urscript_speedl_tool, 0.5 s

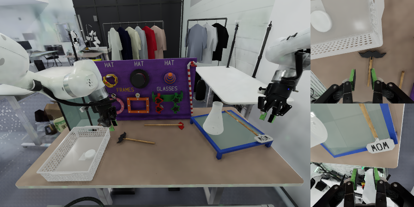R 503 390 524, -33 89 -30, 94 29 -18, 32. L -236 445 573, 20 98 -5, 20 1 98, 31. Camera 558, -2 48 88, 100 4 0

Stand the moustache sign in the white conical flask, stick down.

speedl(in_tool([-0.028, 0.059, 0.002, -0.41, 0.34, -0.42]), a=5) # right
rq_move(154) # right
speedl(in_tool([-0.023, 0.034, 0.044, 0.01, -0.07, 0.06]), a=5) # left
rq_move(154) # left
